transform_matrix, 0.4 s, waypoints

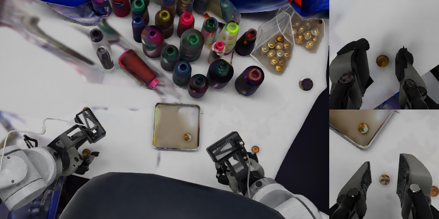R 278 -114 87, 50 50 -71, 70 -72 -1, 30. L 226 195 48, 36 -32 -88, -66 -75 0, 28. Camera 186 2 1021, 17 4 -98, 20 -98 0
right matrix: 0.511 0.696 0.505 0.278 0.488 -0.718 0.496 -0.114 0.708 -0.007 -0.707 0.087; gripper: 0.030
left matrix: 0.658 -0.659 0.364 0.226 -0.578 -0.752 -0.318 0.195 0.483 -0.001 -0.876 0.048; gripper: 0.028

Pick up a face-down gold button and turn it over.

right matrix: 0.505 0.704 0.500 0.277 0.499 -0.710 0.496 -0.112 0.705 -0.001 -0.710 0.084
left matrix: 0.677 -0.640 0.364 0.221 -0.564 -0.769 -0.303 0.202 0.474 -0.001 -0.881 0.044; gripper: 0.027
